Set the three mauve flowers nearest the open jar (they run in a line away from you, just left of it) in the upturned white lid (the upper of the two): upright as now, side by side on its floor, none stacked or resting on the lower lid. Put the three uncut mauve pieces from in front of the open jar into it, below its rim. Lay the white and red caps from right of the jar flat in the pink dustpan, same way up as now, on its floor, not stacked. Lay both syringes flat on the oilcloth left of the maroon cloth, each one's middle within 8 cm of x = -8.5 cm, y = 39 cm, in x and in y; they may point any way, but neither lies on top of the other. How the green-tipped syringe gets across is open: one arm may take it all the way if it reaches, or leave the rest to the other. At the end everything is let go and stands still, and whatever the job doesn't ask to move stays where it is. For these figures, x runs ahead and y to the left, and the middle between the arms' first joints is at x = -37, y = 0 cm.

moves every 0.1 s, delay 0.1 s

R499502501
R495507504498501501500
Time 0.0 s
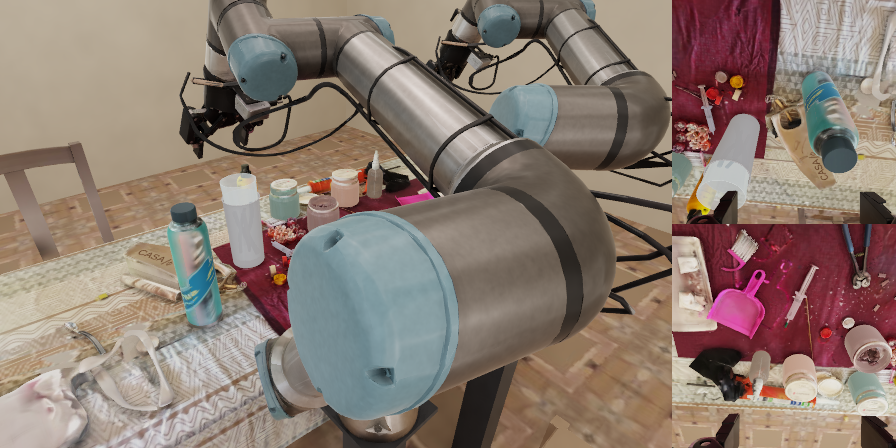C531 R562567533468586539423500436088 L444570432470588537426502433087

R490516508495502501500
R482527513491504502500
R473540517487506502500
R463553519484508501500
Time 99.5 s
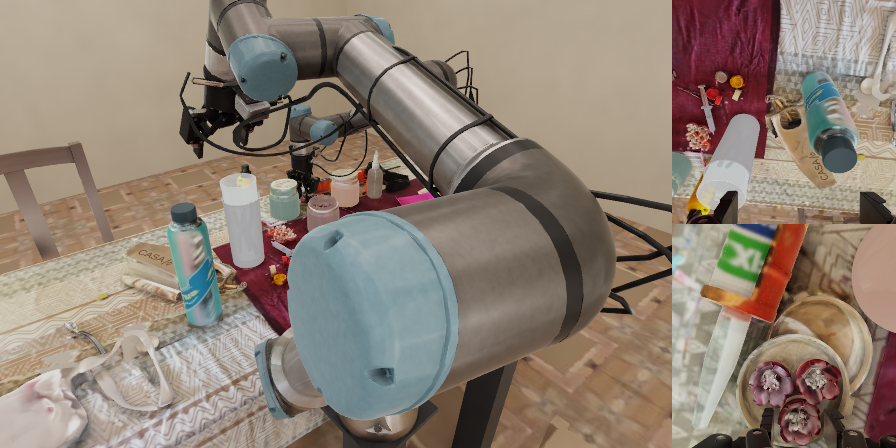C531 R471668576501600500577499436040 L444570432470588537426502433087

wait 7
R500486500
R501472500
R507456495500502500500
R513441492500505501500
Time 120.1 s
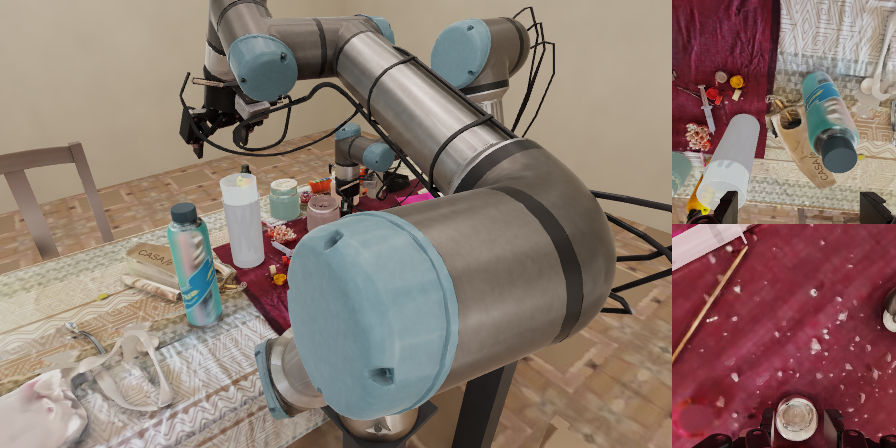C531 R508670531501600500485500401041 L444570432470588537426502433087

R500504500
R500504500
R500504501
R500504501
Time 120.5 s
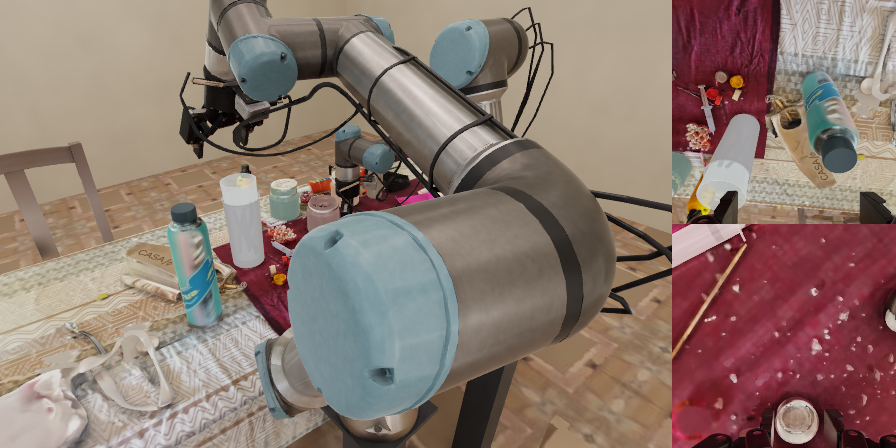C531 R508671531501600500485500401041 L444570432470588537426502433087

R500504501
R500504501
R500503500
hold
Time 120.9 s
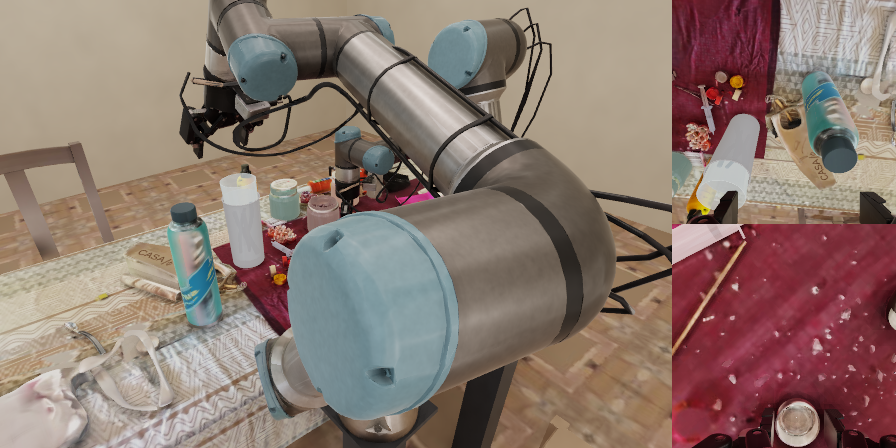C531 R508673531501600500485500401041 L444570432470588537426502433087

hold
hold
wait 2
R500499501500500500460
R500499500500500500460
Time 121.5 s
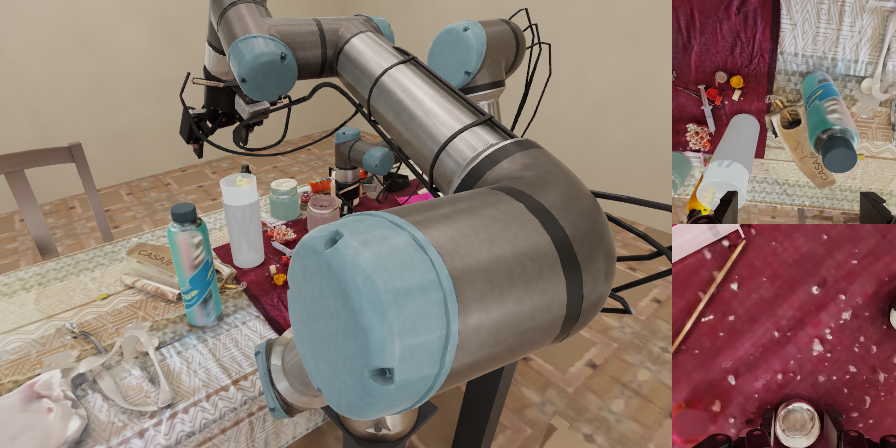C531 R508673531501600500485500401041 L444570432470588537426502433087

R500499500500500500460
hold
R500499500500500500468
R500499500500500500468
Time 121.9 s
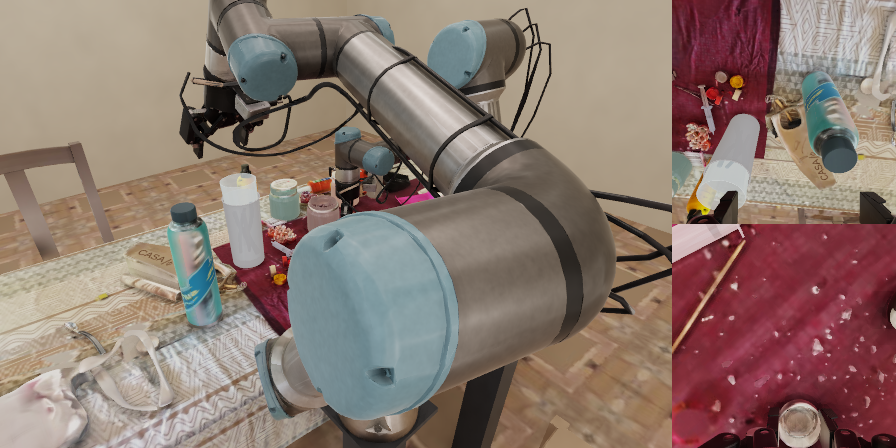C531 R508673531501600500485500401032 L444570432470588537426502433087

R500499500500500500468
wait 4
R505484503
R510468504500498500490
R529457510500496500490
R547451514500494500490
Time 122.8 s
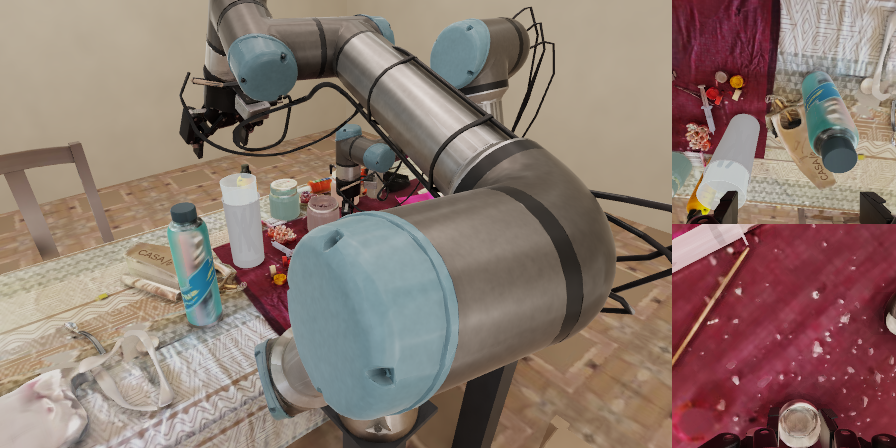C531 R509670531501600500486500401032 L444570432470588537426502433087

R562449519500492500490
R572449520499491500490
R557462515499493500490
R559462516499492500490
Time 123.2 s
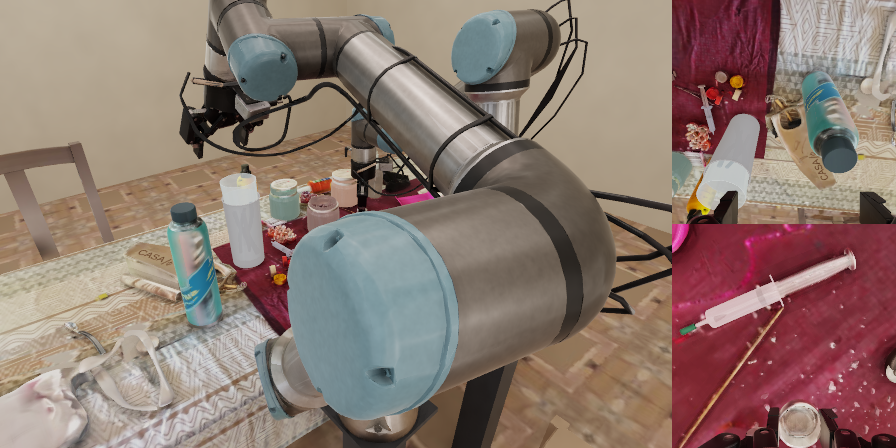C531 R522657536500600500492500400032 L444570432470588537426502433087

R561461516499492500490
R568457519500491500490
R574453520500490500490
R577451521500490500490
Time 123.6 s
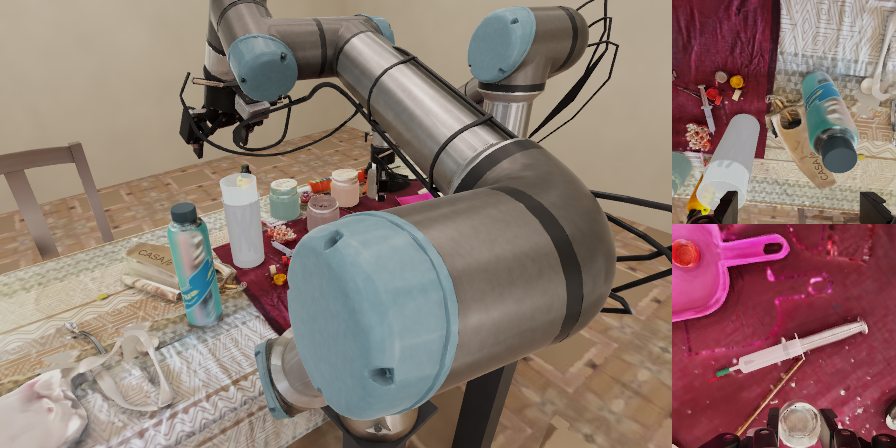C531 R539646541500600500500500400032 L444570432470588537426502433087

R559463516500492500490
R560462516500492500490
R557463516500493500490
R559462517500493500490
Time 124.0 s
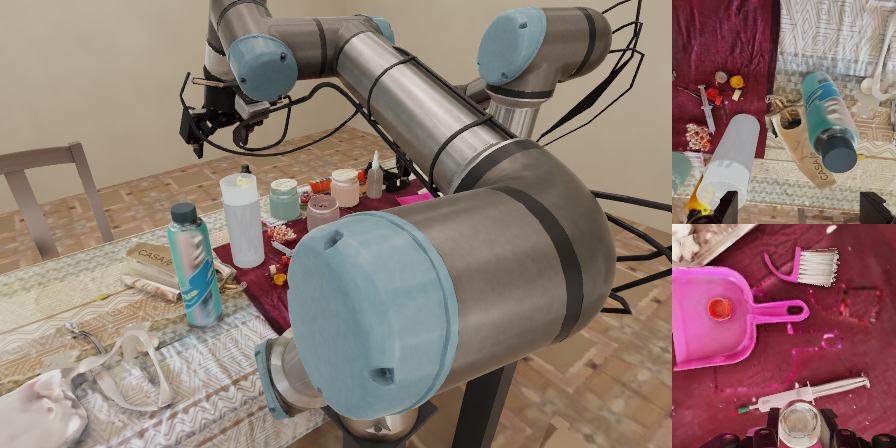C531 R555636545500600500507500400032 L444570432470588537426502433087

R545471513500494500490
R531480509500496500490
R518489505
R509495502
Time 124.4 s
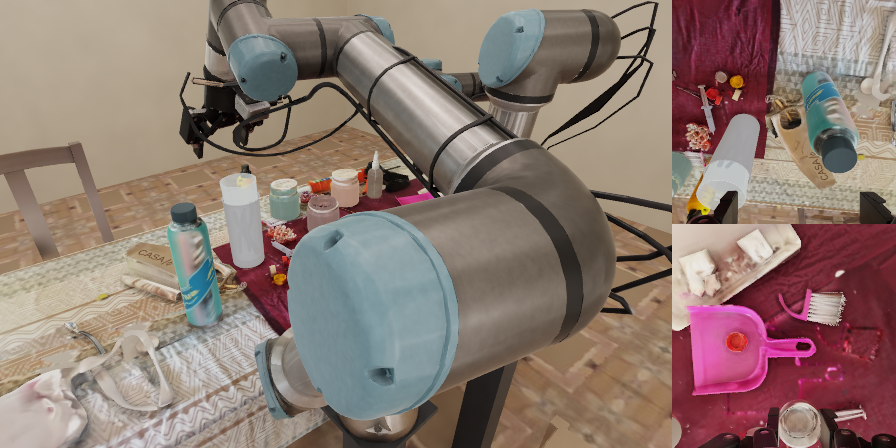C531 R565629548500600500511500401032 L444570432470588537426502433087

R504498501
hold
hold
hold
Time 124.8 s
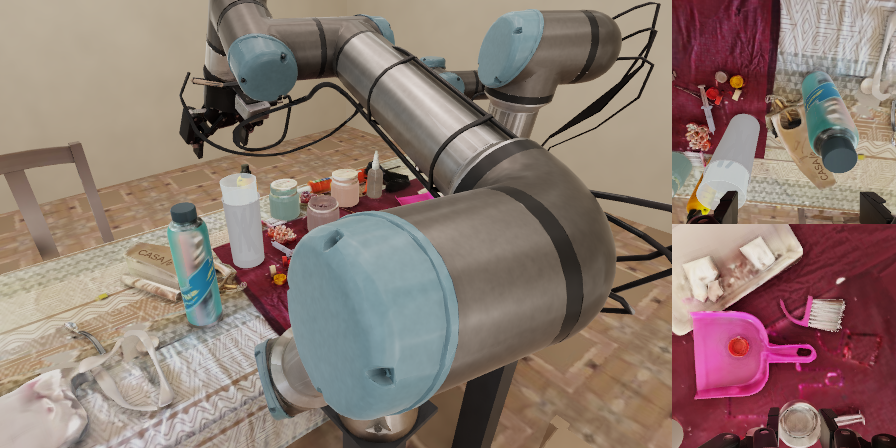C531 R566628549500600500512500401032 L444570432470588537426502433087

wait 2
R499508506
R498528522
R498556541
R498585555
R499606560
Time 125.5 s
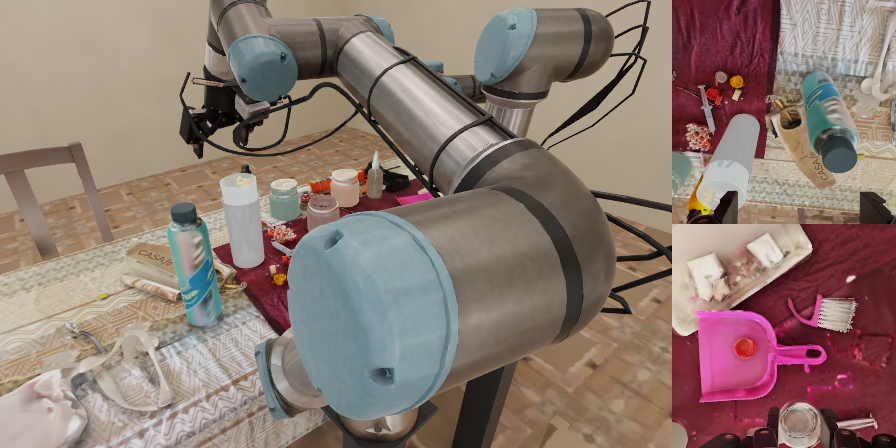C531 R566634553500600500512500401032 L444570432470588537426502433087

R500612555
R501596542
R501569527
R501543514
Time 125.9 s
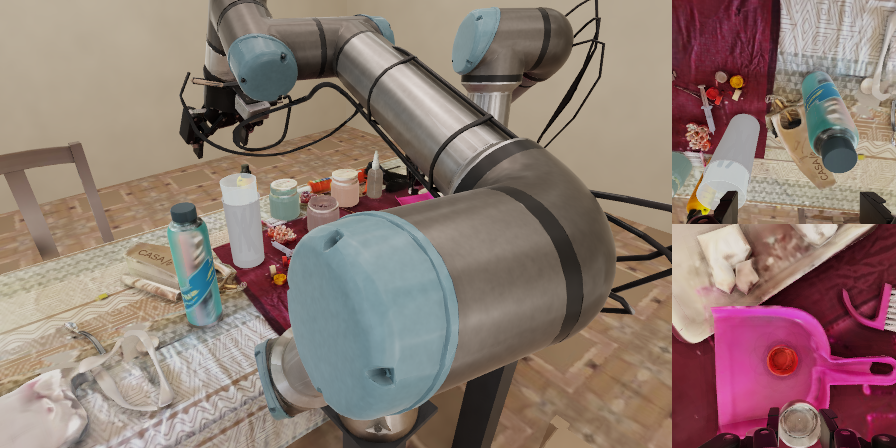C531 R566660568500600500512500401032 L444570432470588537426502433087

R501524507
R501512502
R501506501
R501504500
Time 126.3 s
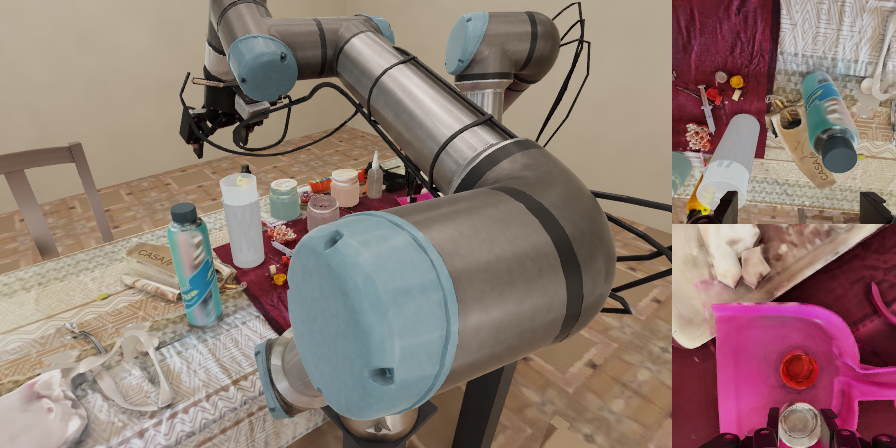C531 R566666570500600500512500401032 L444570432470588537426502433087

R500502499
hold
hold
hold
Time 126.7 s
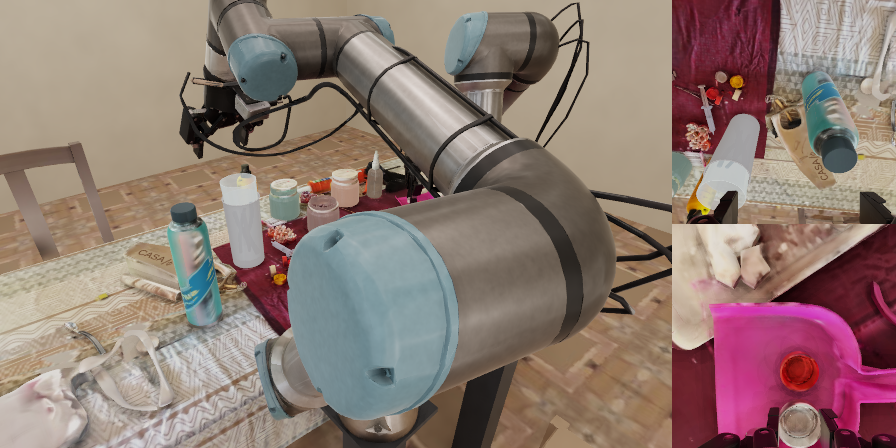C531 R566666569500600500512500401032 L444570432470588537426502433087

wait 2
R500501500 L500500500500500500460
R500502500 L500500500500500500460
R500503500 L500500500500500500460
R500504501
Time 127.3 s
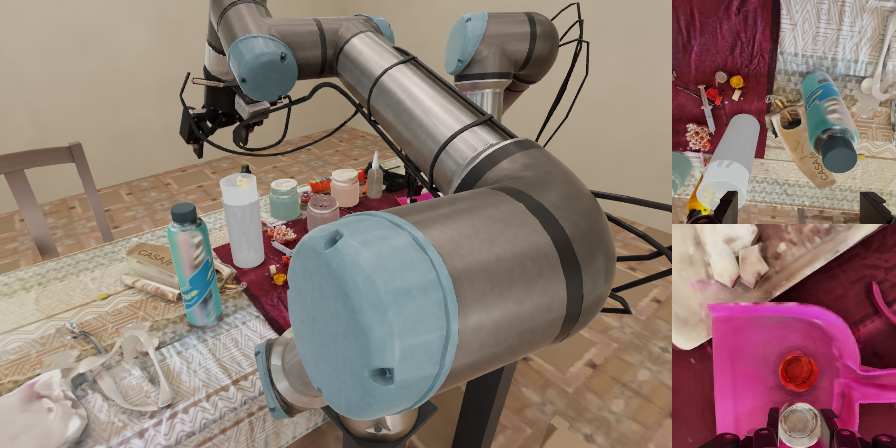C531 R566667569500600500512500401032 L444570432470588537426502433082

R500505501 L500500500500500500460
R500505501 L500500500500500500469
R500505500 L500500500500500500483
R500504500 L500500500500500500484
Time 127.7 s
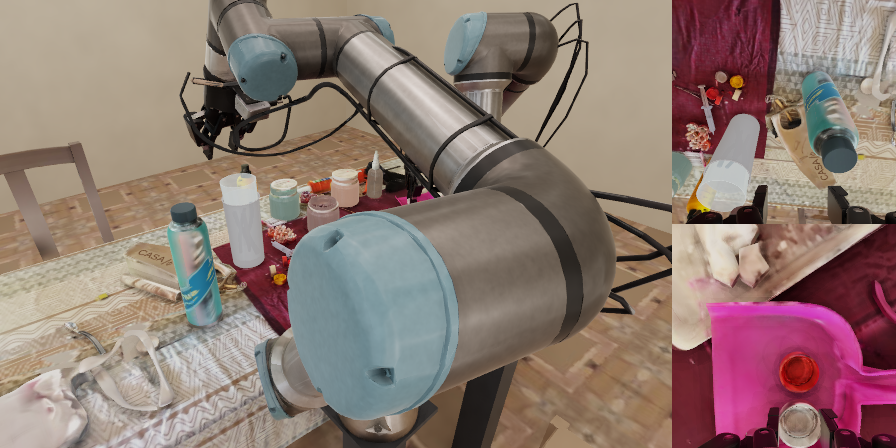C531 R566667569500600500512500401032 L444570432470588537426502433044

R500504500 L500500500500500500489
R500505500
R500505500
R500505500
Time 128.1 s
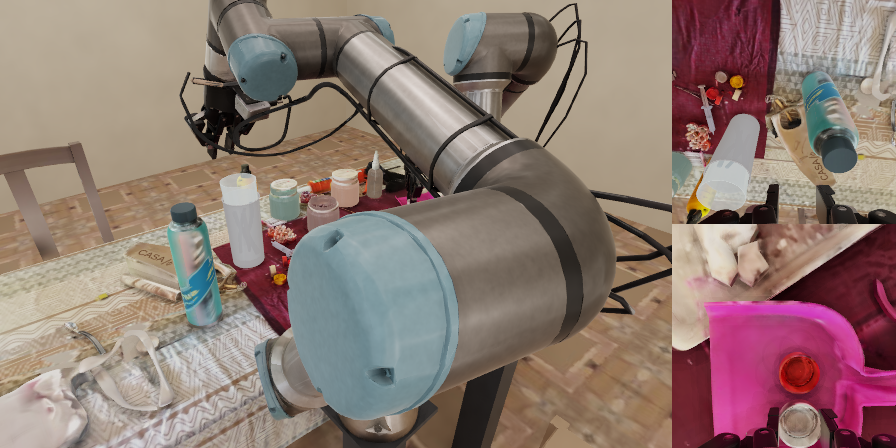C531 R566668569500600500512500401032 L444570432470588537426502433031

R500505500
R500505500
R500504501
R500503501
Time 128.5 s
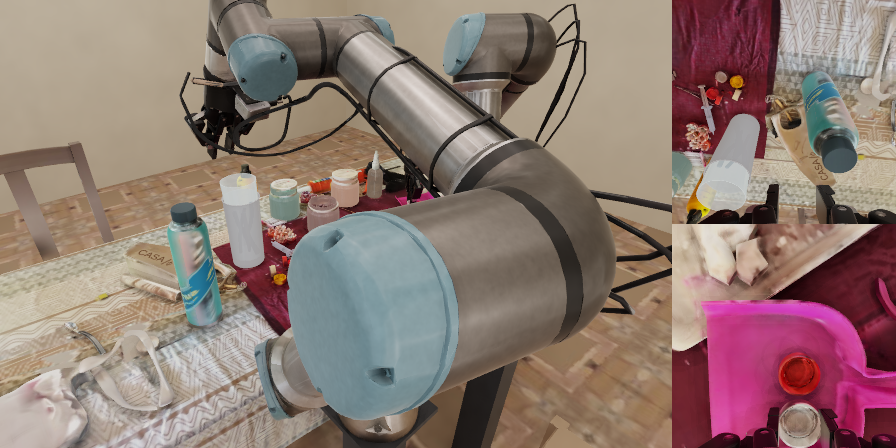C531 R566670569500600500512500401032 L444570432470588537426502433031

R500502501
hold
hold
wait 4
R500500500500500500514
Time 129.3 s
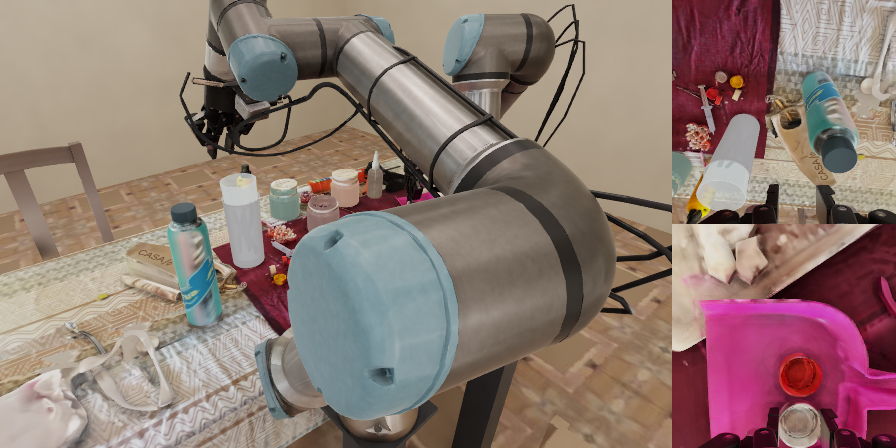C531 R566670569500600500512500401032 L444570432470588537426502433031

R500500500500500500509
R500500500500500500509
R500500500500500500509
R500500500500500500509
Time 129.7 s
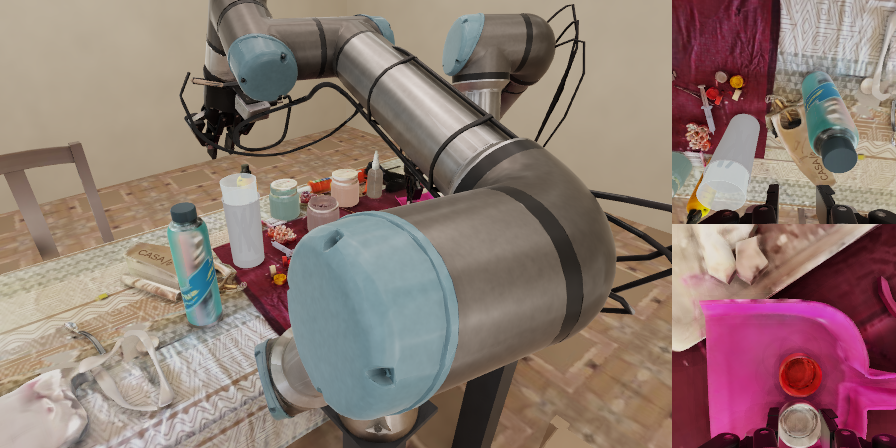C531 R566670569500600500512500401038 L444570432470588537426502433031

hold
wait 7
R500486499
R499473499
R493459490500505500500
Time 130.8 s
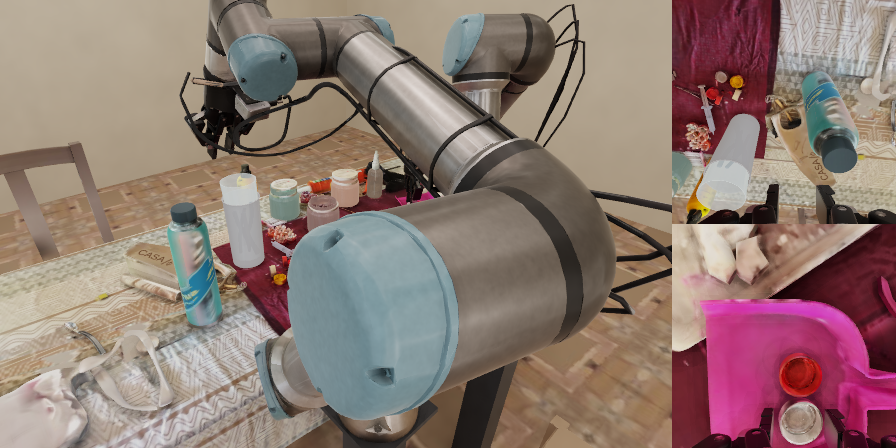C531 R566669569500600500512500401041 L444570432470588537426502433031

R487450481500509500500
R481452472500514500489
R478457466500516500489
R482469472500513500489
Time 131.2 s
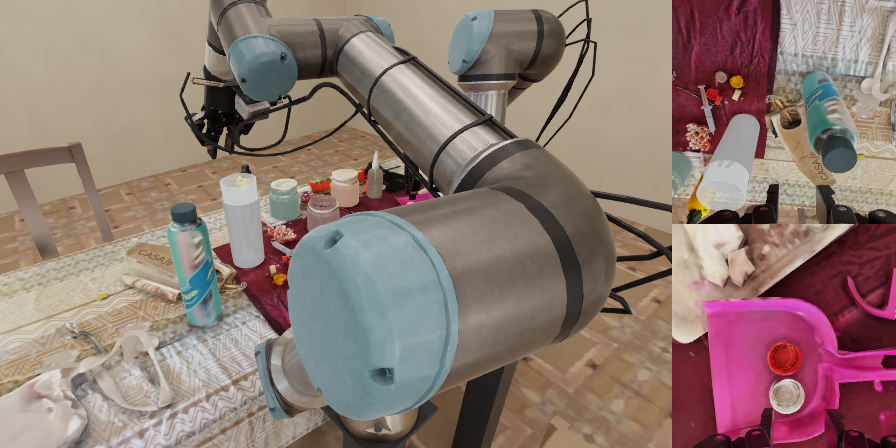C531 R563658565500600500504500400041 L444570432470588537426502433031

R487480480500509500490
R493489487500505500500
R497495493
R499497496
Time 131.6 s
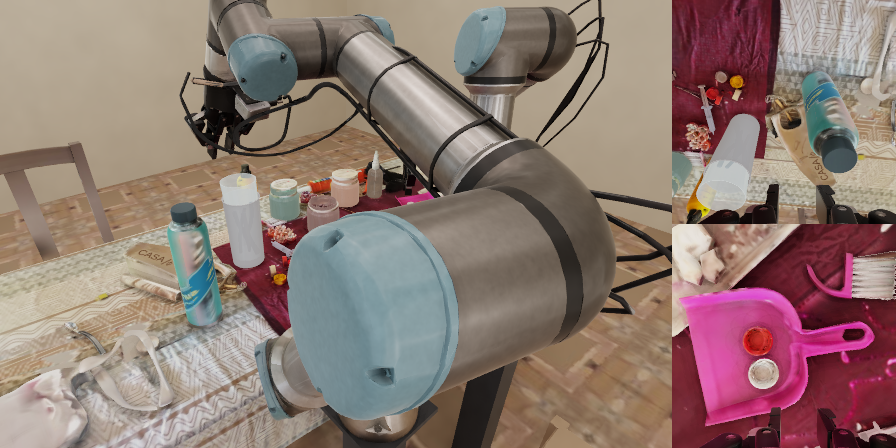C531 R560653561500600500497500400030 L444570432470588537426502433031

R499499498
hold
hold
hold
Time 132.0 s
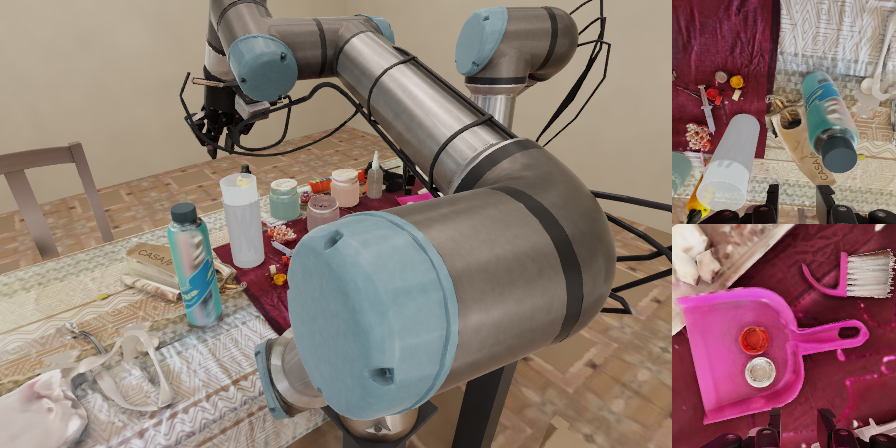C531 R560653560500600500496500400030 L444570432470588537426502433031

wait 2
L500503505
L499511518498500498500
L499525538496500495500
L499544562494500492500
L502564583492500489500
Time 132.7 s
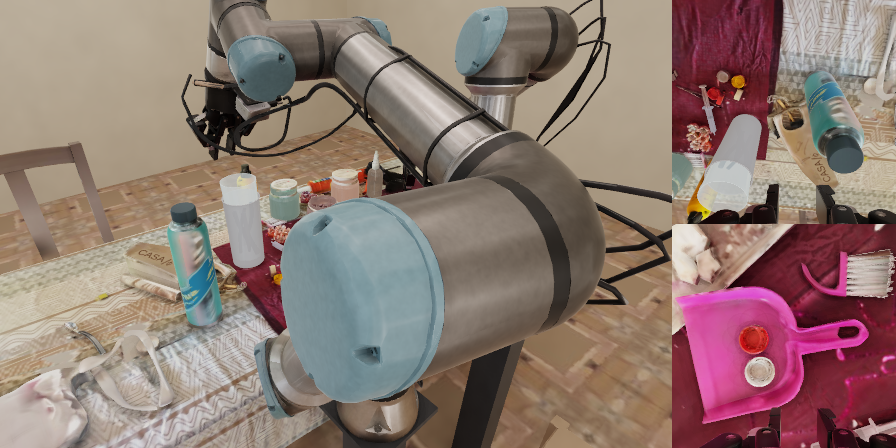C531 R560653560500600500496500400030 L444573438472589535426503433031

L508584600489500487500
L508571581491500489500
L515587587489500488500
L522602589488500488500
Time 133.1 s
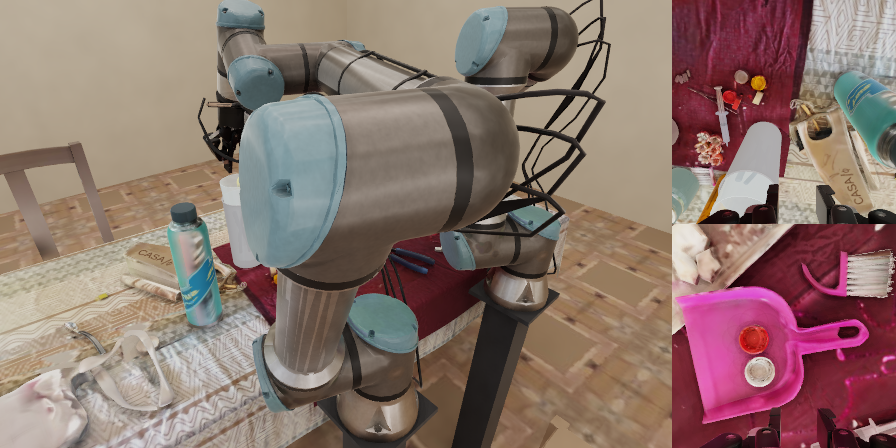C531 R560653560500600500496500400030 L445588457480594528426504433031

L519584570490500490500
L527601572488499490500
L533613569487499490500
L528592554489499492500
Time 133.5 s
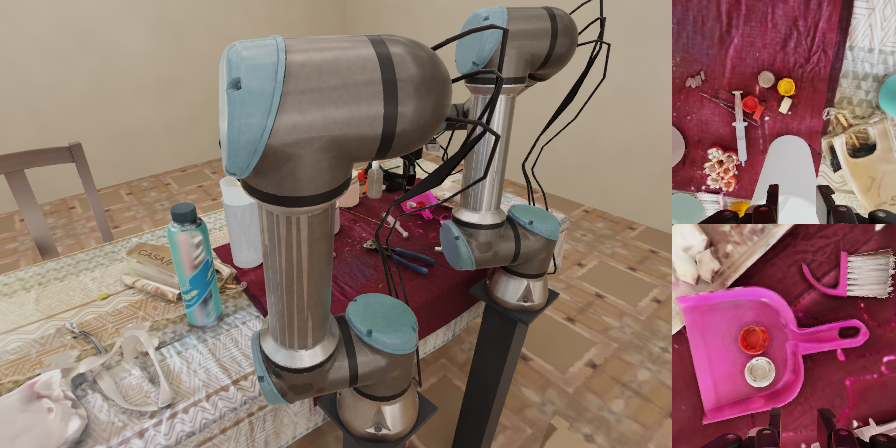C531 R560653560500600500496500400030 L450613478489598518427504432031

L534603551488499492500
L537606544488499492500
L539608538487498492500
L537599531488498493500
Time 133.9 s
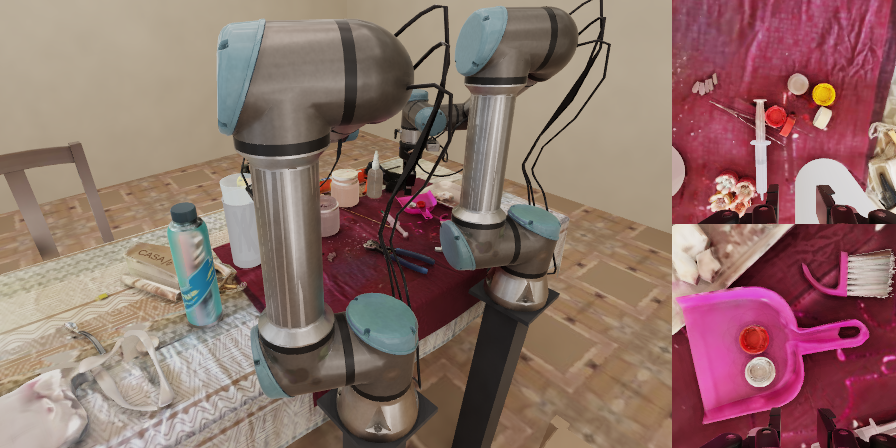C531 R560653560500600500496500400030 L459638490496600508428502431031

L529578521491499495500
L520553513494499497500
L512531507497500498500
L507517503
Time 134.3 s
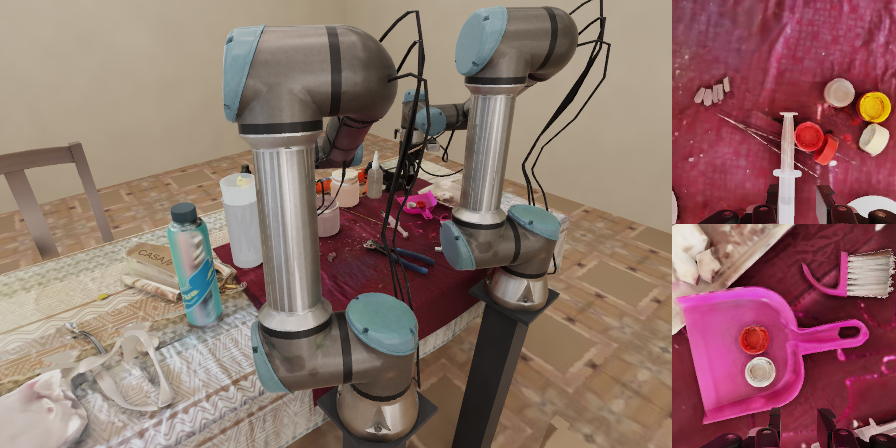C531 R560653560500600500496500400030 L465656495500600501429500430031

L504508501
L502504501
L501502500
hold
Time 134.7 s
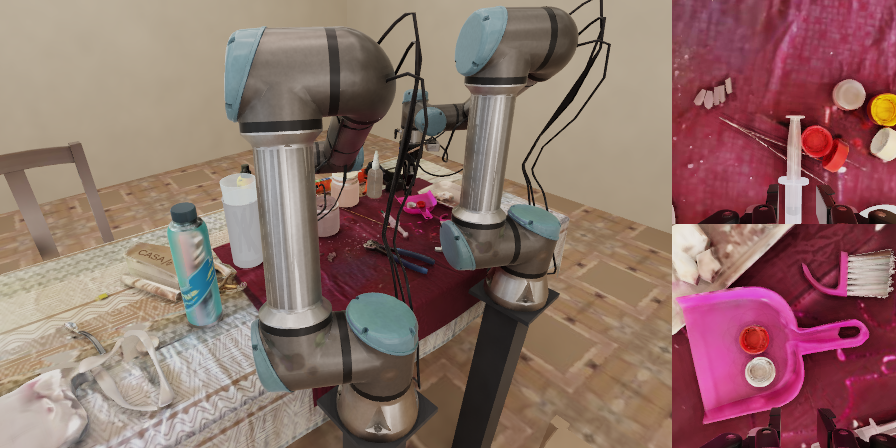C531 R560653560500600500496500400030 L466658496500600500428500430031

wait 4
L499500501
L499500502
L498500502
L497500503
L497500503
L496501503
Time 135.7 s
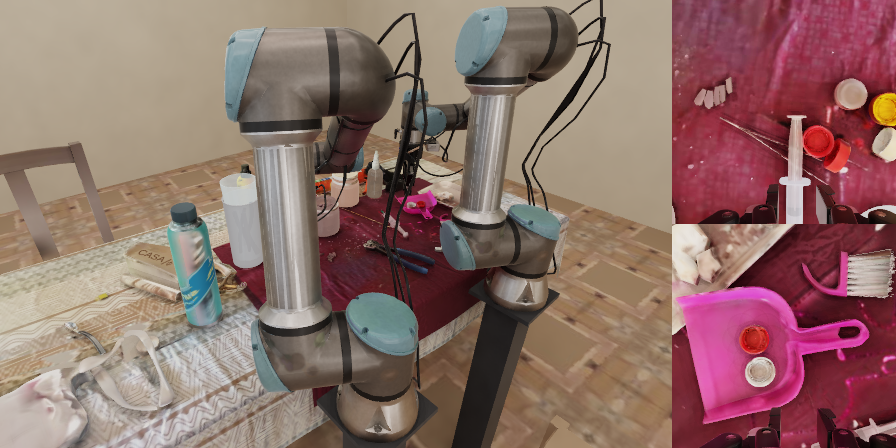C531 R560653560500600500496500400030 L466658496500600500428500430031

L496501503
L497501503
L497501503
L497500503
